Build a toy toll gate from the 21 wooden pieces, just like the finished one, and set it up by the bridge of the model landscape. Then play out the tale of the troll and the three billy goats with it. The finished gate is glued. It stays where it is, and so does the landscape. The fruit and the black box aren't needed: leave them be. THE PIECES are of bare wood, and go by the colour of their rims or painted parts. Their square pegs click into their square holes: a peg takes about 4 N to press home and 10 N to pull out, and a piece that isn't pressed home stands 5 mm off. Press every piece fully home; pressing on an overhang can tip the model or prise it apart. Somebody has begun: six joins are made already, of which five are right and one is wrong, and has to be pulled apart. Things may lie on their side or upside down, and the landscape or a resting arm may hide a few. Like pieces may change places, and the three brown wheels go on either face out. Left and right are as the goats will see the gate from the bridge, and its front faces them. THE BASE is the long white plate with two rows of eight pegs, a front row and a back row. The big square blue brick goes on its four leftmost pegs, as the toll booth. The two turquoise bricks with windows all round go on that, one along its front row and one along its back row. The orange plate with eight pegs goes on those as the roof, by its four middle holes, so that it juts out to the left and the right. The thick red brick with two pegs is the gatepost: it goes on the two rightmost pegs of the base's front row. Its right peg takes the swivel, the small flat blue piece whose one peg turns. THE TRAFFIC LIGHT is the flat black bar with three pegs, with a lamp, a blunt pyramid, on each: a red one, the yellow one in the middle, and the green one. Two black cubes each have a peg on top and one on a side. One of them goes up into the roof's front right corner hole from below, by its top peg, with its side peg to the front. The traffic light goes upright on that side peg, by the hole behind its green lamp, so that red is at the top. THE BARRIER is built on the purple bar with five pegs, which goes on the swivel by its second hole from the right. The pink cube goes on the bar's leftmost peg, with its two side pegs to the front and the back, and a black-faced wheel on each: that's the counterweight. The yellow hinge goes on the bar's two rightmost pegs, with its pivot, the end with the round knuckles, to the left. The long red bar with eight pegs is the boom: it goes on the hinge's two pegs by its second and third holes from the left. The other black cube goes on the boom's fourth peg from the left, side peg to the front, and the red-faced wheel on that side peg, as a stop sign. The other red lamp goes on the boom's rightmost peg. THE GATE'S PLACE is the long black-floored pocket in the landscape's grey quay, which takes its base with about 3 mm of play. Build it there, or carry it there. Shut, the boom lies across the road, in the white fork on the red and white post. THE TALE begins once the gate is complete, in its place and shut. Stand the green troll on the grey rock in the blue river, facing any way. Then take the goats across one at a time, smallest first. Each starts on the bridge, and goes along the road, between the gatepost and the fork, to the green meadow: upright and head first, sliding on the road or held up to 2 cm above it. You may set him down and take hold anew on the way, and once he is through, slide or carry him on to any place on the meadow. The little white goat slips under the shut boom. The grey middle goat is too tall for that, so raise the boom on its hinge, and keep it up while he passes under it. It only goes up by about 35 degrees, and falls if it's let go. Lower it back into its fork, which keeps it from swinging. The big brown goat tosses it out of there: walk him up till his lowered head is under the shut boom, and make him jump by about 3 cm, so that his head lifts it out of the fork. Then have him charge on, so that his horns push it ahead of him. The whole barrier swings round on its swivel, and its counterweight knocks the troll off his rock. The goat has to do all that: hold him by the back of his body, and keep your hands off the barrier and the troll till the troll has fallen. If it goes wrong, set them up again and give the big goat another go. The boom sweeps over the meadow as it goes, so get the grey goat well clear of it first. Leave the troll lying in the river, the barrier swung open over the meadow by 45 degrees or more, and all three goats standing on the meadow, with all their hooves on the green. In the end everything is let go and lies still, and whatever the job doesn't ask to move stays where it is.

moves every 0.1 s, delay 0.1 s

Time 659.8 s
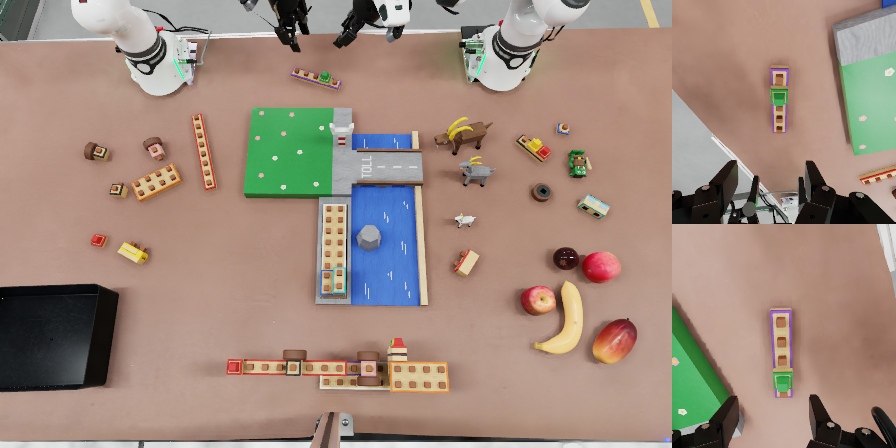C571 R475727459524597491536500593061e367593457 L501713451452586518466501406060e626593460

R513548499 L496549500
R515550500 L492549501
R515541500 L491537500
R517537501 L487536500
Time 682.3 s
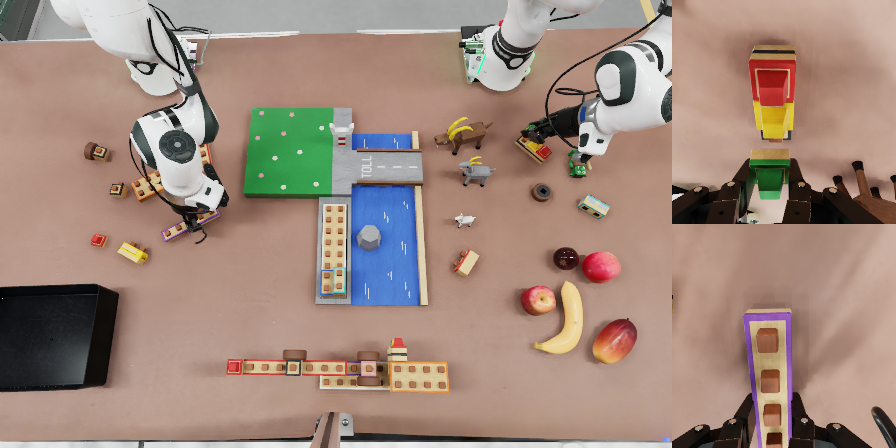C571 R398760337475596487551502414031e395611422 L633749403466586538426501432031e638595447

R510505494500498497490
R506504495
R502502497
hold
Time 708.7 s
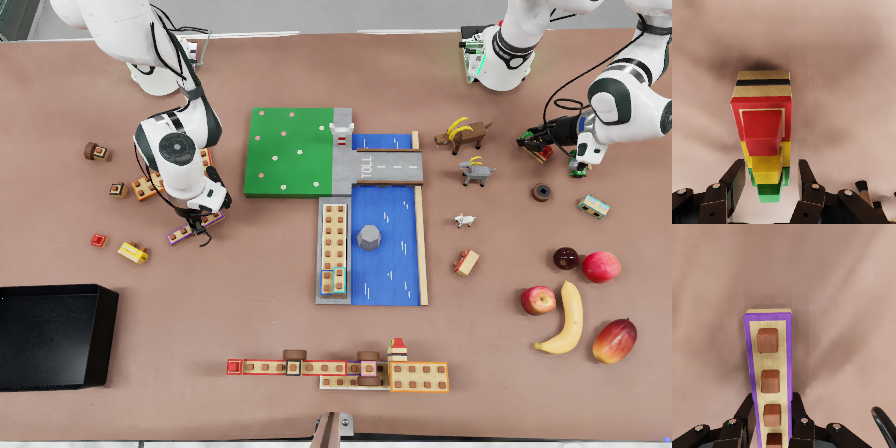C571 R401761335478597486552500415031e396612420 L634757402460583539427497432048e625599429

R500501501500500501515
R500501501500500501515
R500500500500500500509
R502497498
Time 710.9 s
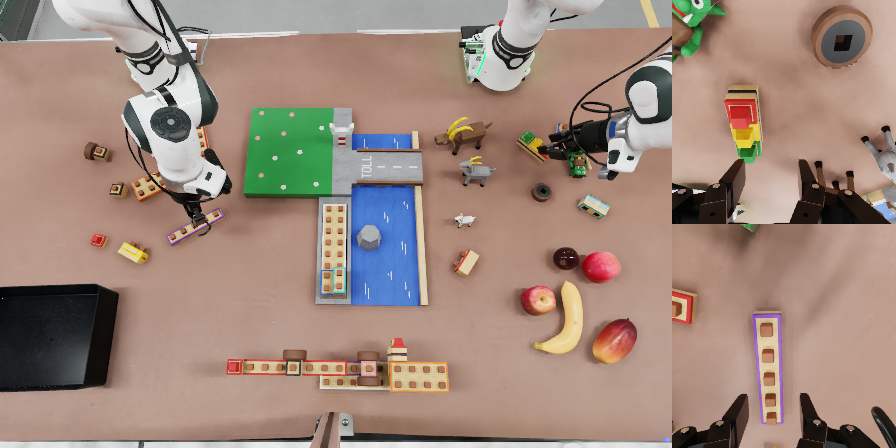C571 R407740336480597486553499415046e386602431 L637739384462585536428497431048e632596439

R492471506 L474502464500498498500
R493480505 L475506464500498497540
R493487505 L474509462500498496540
R492492505500501503500 L470510457499498496540
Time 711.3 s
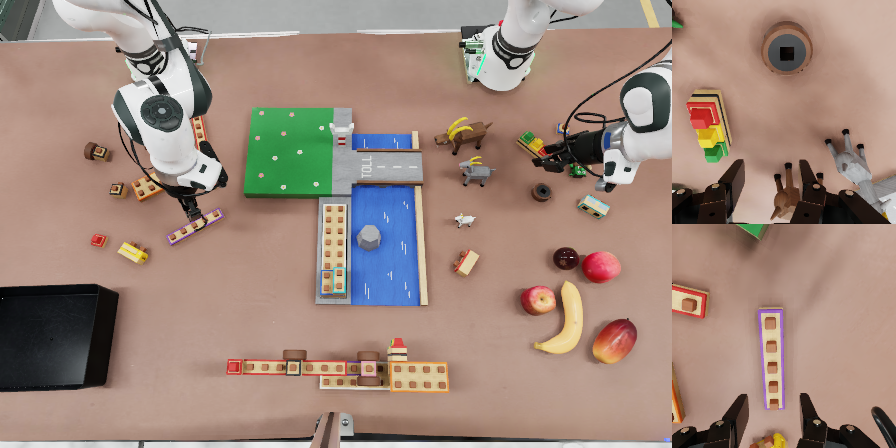C571 R407734336481597486553498415046e381600433 L630736373463587533430497429062e628596436

R492493504500501503500 L474511464500499496528
R492493504500501503500 L473513463500498496516
R494493504 L471514460499498496500
R497494503 L468514456498497496500
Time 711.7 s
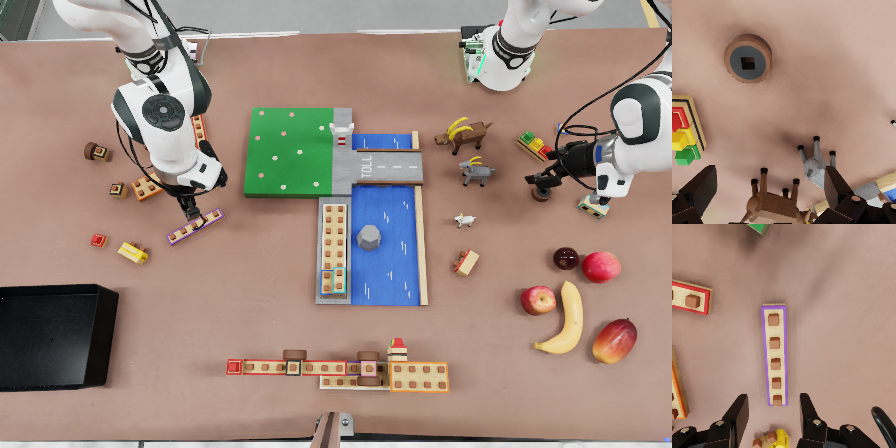C571 R405733337478597486552500415046e381600434 L625735364465588531431498428090e624597433

R499495502 L473514464499498496500
R499498502 L472515462498498496500
L470516459498498496500
R500502501 L467516455497497496500
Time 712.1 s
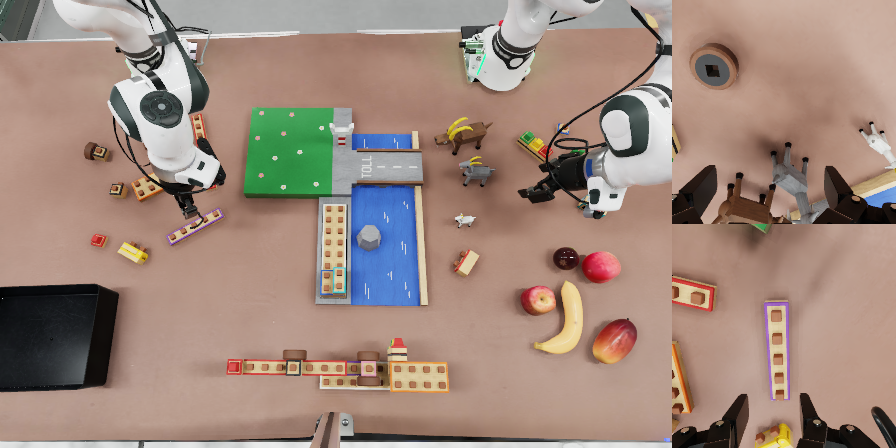C571 R405731337478597486552500415046e379599435 L619734355467590529433499426090e619599428

R500502501 L472517463498498496500
L470519462498498496500
L468519460498498496500
R501501498 L465519455497497496500
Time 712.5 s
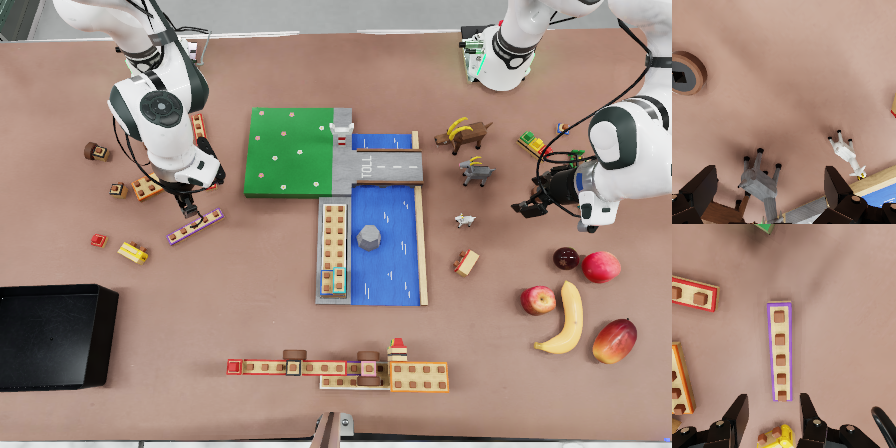C571 R405732338478597487552500414046e379599435 L612734344470592525435500424090e614602424

R501500498 L470519463498498497500
R501500498 L468521462498498497500
R501500498 L467522460498498497500
R501500498 L463522456497498497500
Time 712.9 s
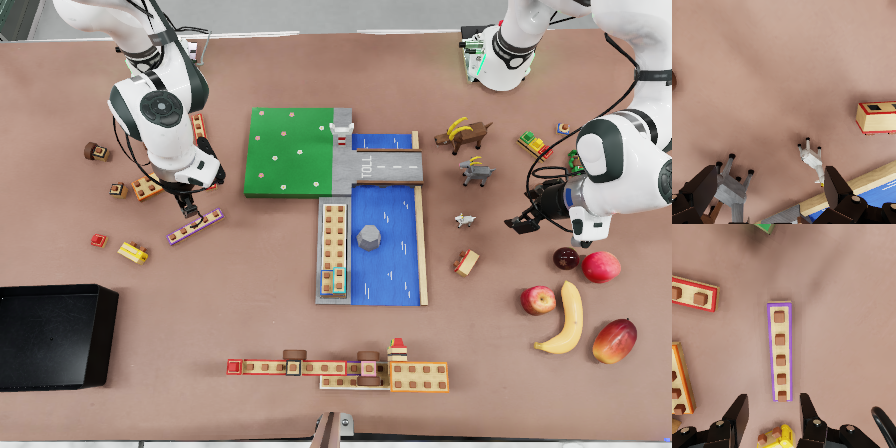C571 R405732338478597487552500414046e379599435 L607733335473594523437500422090e610605420

R501500498 L468522464498499497500
R501500498 L466524463498499497500
R501500498 L464526462498498498500
R501500498 L461526458498498498500
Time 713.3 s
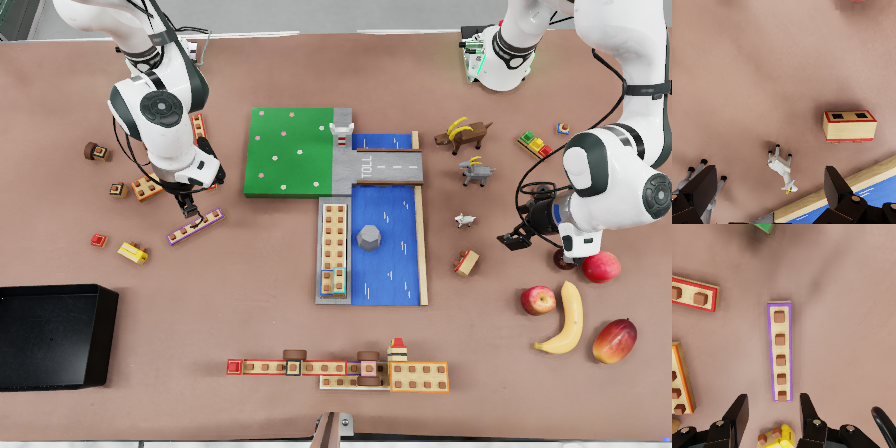C571 R405732338478597487552500414046e379599435 L600733323476595519439500420090e604609415

R501501498 L466526467
L466531468499499499500
L466534471
L467535472500499500500
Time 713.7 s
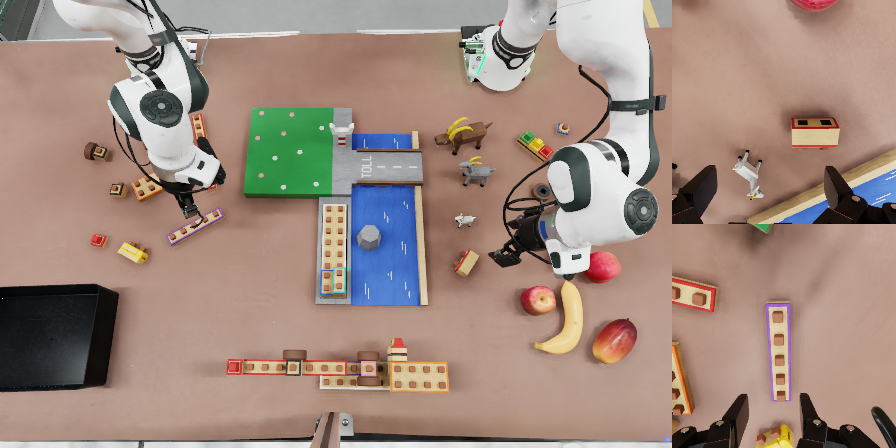C571 R405732338478597486552500415046e379599435 L595734315478596516441500419090e601613411

L469534475
L473537484
L476539491
L479539497501501502500
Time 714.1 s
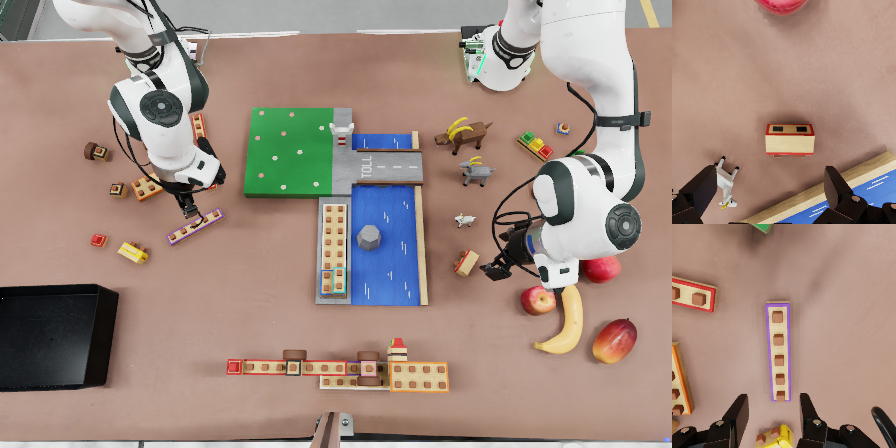C571 R405732338478597486552500415046e379599435 L590737309480597514442500418090e598618407

L480538499
L481536499
L481535499
L481535499
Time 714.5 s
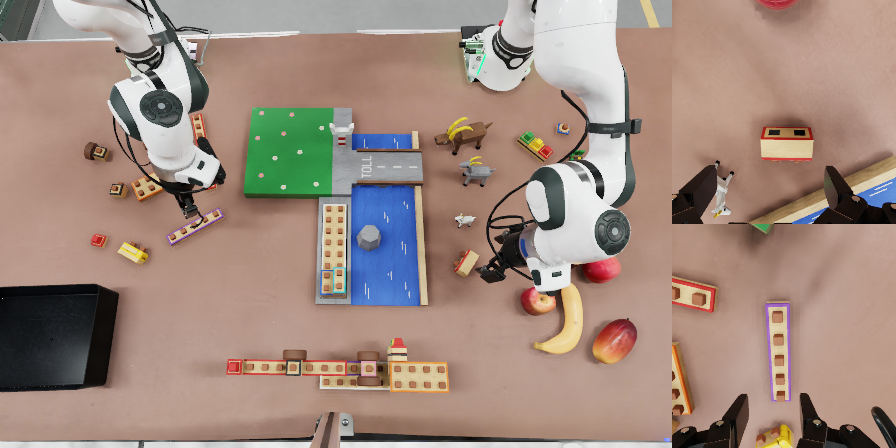C571 R405732338478597486552500415046e379599435 L589740308481597515442501418090e596620406

L481535500
L482533500
L483531500
L484529499
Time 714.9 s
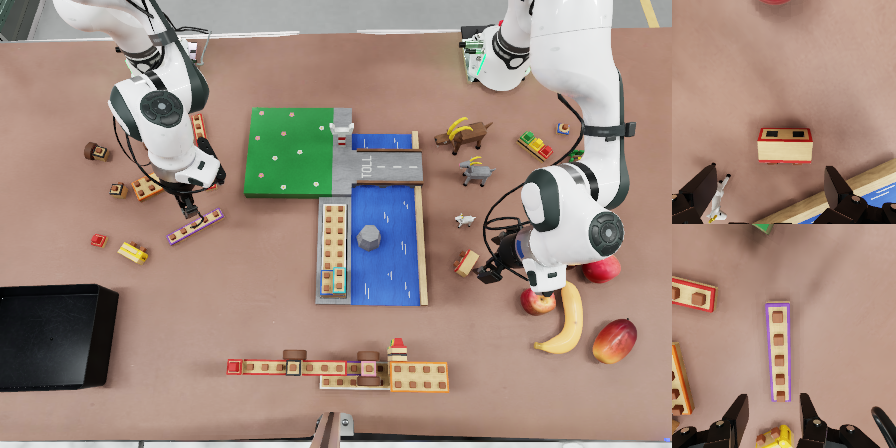C571 R405732338478597486552500415046e379599435 L588743308481597515442501418090e596621405

L485527499
L488525499
L492519499
L497511499
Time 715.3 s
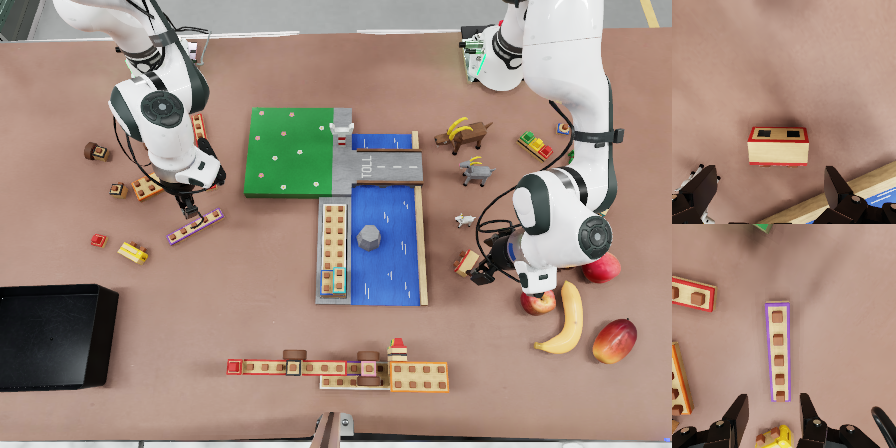C571 R405732337478597486552500415046e379599435 L585748309479597515443501418090e594623404

L499503499
L500497499
L500494500
L500495502
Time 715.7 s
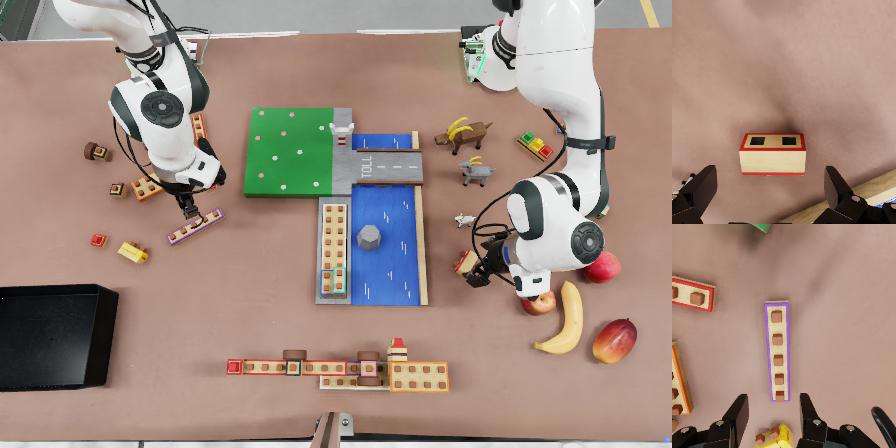C571 R405732337478597486552500415046e379599435 L584751308479597515441500419090e593626402

L500496504
L500497505
L500497505
L500497505
L500497505
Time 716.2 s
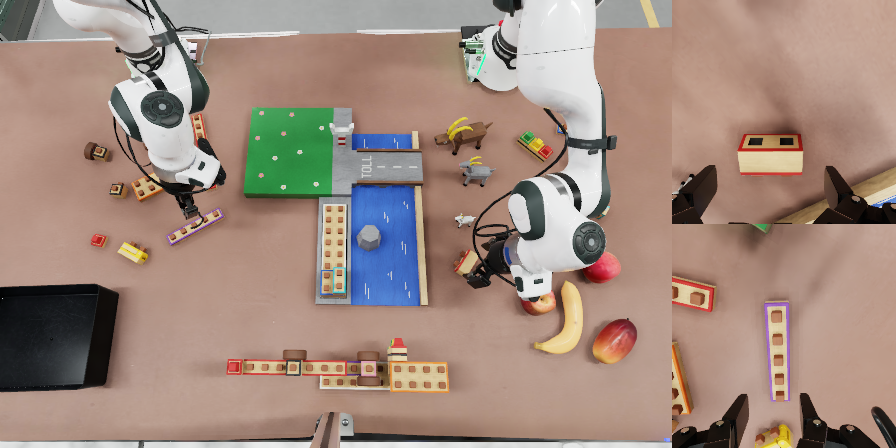C571 R405732337478597486552500415046e379599435 L584750307479597515441500419090e593626402

L500498505
L500499505
L501500504
L500500502
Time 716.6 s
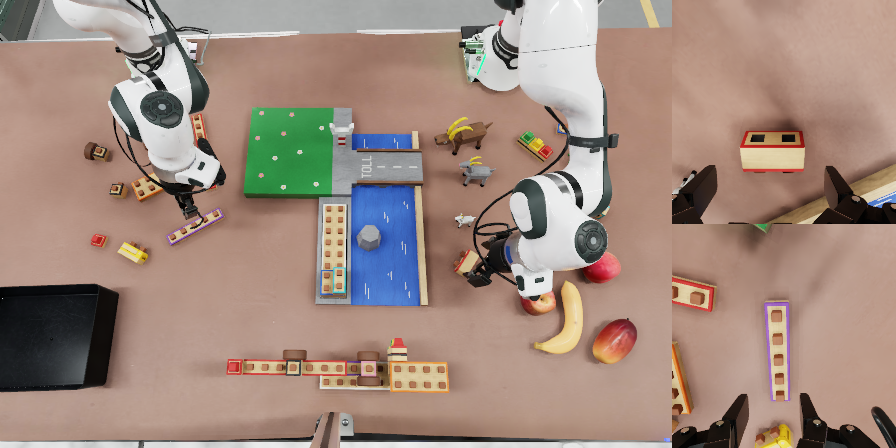C571 R405732337478597486552500415046e379599434 L584750308478596515442500419090e593625403

hold
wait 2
L497510501
L495518502499500499500
L494523502
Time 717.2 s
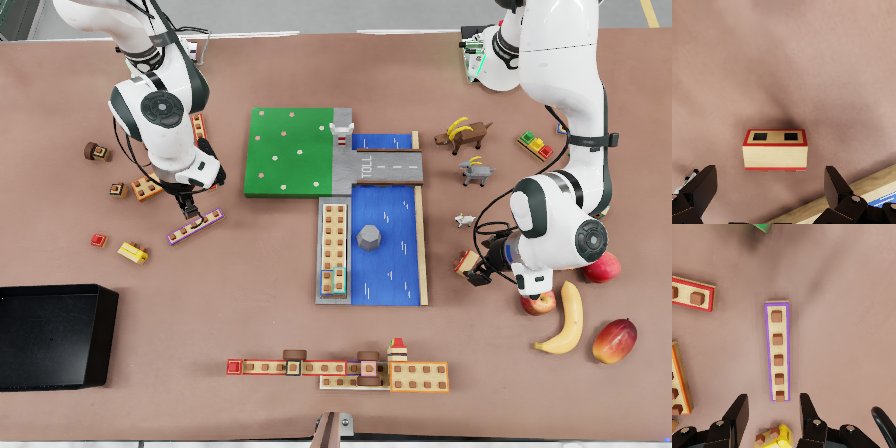C571 R405732337478597486552500415046e379599434 L584750309478596516441500419090e593625403

L495526500
L496525497
L498523495
L499521494
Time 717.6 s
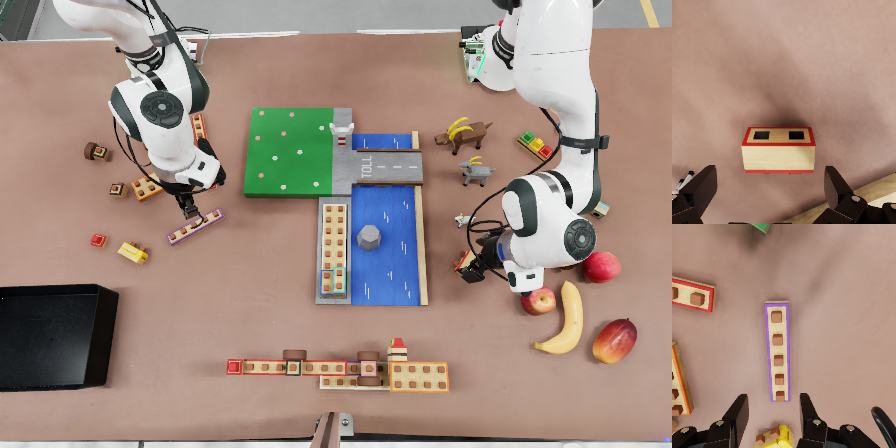C571 R405732337478597486552500414046e379599434 L582754311478596516441500419090e593626403

L499520493
L499516493
L499516493
L499517493
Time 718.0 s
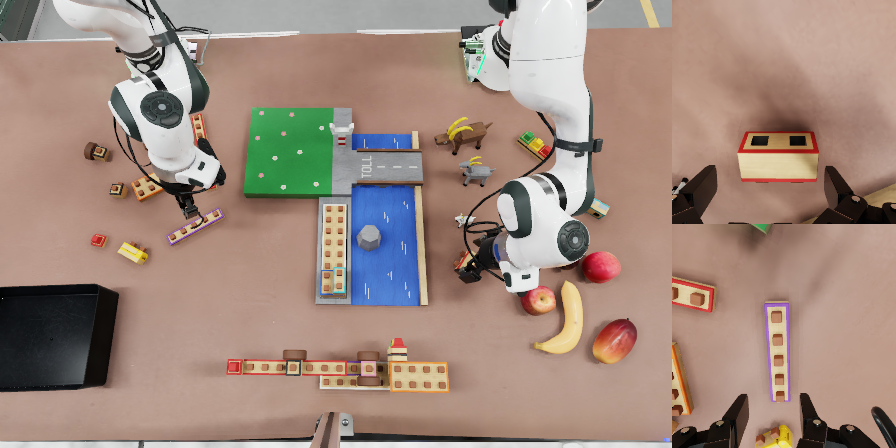C571 R405732337478597486552500414046e379599434 L582757312478596516441501419090e592627402

L500516493
L500514493
L501512492
L501510492
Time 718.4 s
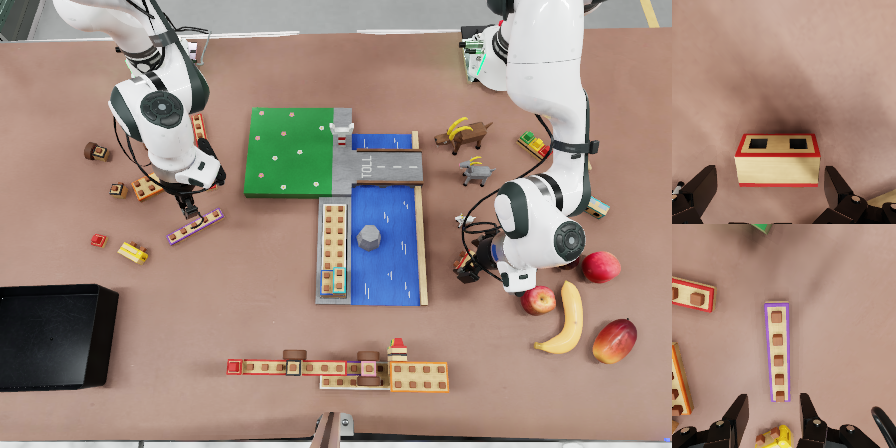C571 R405732337478597486552500414046e379599434 L581759312479596516441501419090e591628402

L501509492
L501509492
L501509493
L500507495
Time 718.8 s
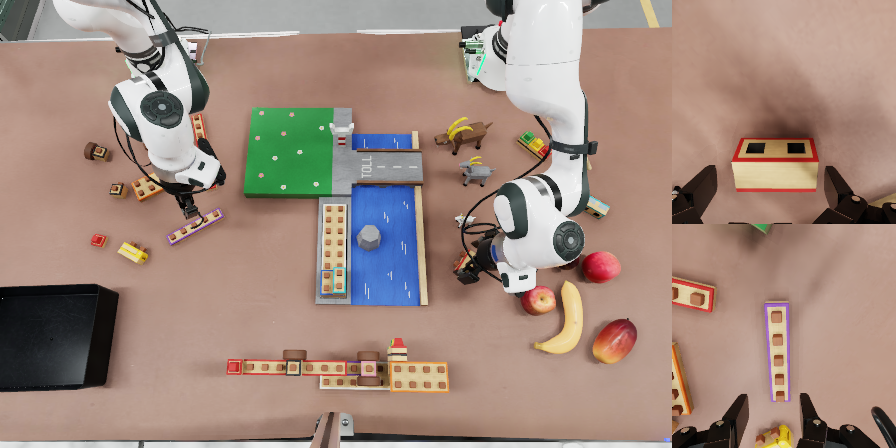C571 R405732337478597486552500414046e379599434 L581760311479597515442500419090e591628401

L500504496
L499500496
L499498496
L499498497
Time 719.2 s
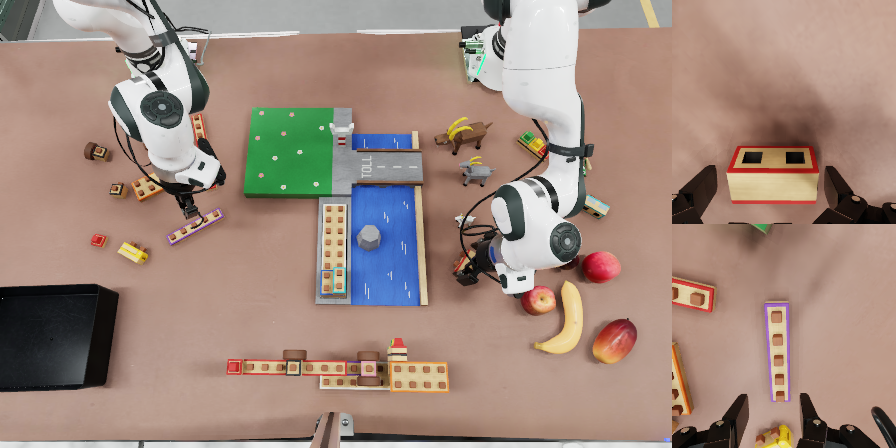C571 R405732337478597486552500414046e379599434 L582762311479597514442500419090e591629401

hold
hold
hold
hold
